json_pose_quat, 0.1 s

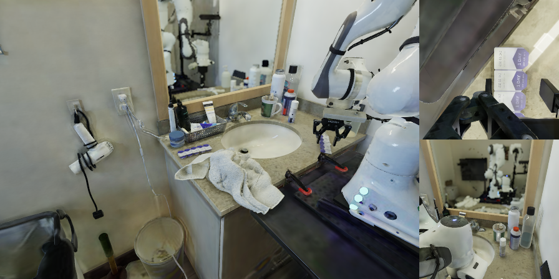R 257 -213 33, -2 2 -100, 80 60 -1, 59. Camera -104 622 498, 72 -46 -51, -54 -84 0
{"arm": {"position": [0.257, -0.213, 0.033], "rotation": [0.015, -0.448, -0.894, -0.004], "gripper": 0.059}}

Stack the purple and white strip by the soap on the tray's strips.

{"arm": {"position": [0.257, -0.219, 0.021], "rotation": [0.005, -0.442, -0.897, -0.001], "gripper": 0.060}}
